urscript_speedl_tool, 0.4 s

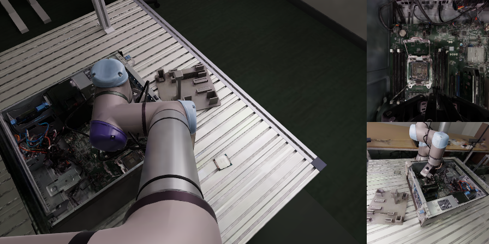R -161 740 368, 0 100 0, -61 0 79, 0. Camera 824, 1 87 49, 100 -1 0

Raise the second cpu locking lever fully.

speedl(in_tool([0.051, 0.003, -0.031, 0.00, 0.00, 0.00]), a=5)
rq_move(254)
